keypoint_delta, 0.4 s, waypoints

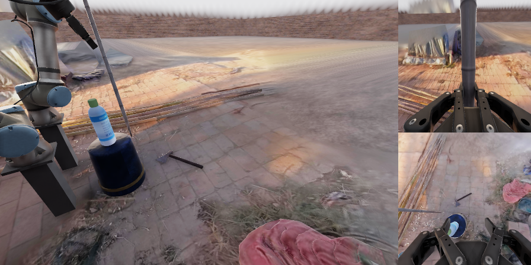R -400 58 720, 40 88 26, 53 1 -85, 88. L -843 -293 1553, -47 54 70, 83 0 55, 27. Camera 848, 0 52 85, 100 0 0

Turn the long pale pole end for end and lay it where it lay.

L539617513441543409499543427
